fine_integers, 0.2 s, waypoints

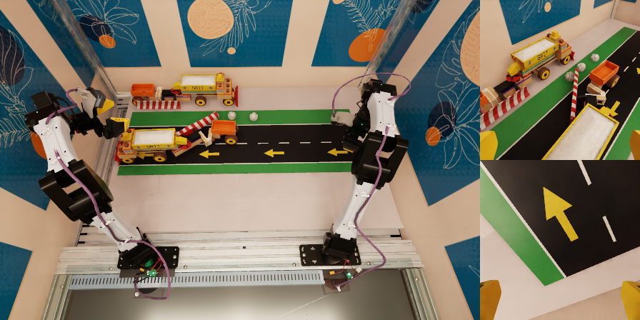R 398 -433 116, -1 -2 -100, 87 -49 0, 86. L 397 384 283, 62 -70 -34, -75 -67 2, 92. Camera -166 -1 943, 50 -1 -87, -1 -100 0
39812,-43278,11551,27074,15747,-248,8612,39719,38415,28336,20528,-9031,14210,9184

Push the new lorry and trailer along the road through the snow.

39817,-43278,11566,27073,15746,-246,8638,39627,38248,29384,20201,-9152,14566,9300
